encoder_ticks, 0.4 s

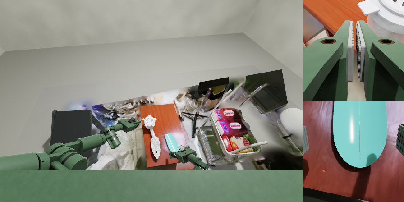R joints 93 -93 42 63 -22 -41 -139, 419 -177 71, 48 18 -86, 35 -94 0, 83. L joints -115 -110 110 -10 34 -5 -22, 637 94 88, 56 -46 -69, -62 -79 2, 3. Torso joints 35. Base. Camera 114 2 1026, 62 -1 -79, 0 -100 0
3101,985,2524,2762,1803,1578,466,83,734,795,3304,1940,2438,1989,1802,3,35,0,0,2048

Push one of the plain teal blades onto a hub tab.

3107,971,2521,2738,1791,1586,478,84,738,805,3303,1942,2443,1980,1796,3,40,2,-11,2041
